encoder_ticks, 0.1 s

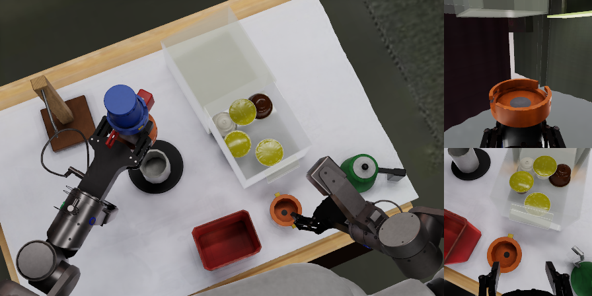R joints -53 66 -15 -129 47 14 -23, 211 -216 95, 52 28 -80, 39 -92 -7, 66. L joints -27 52 72 -101 135 25 -2, 428 28 262, 64 -77 -1, 77 64 0, 48. Camera 97 9 1214, 24 -10 -97, -39 -92 0
1450,2798,1877,582,2580,2210,1782,66,1735,2643,2870,904,3582,2333,2027,48

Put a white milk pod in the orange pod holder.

1592,2745,1915,540,2723,2460,1732,66,1735,2643,2870,904,3582,2333,2027,34
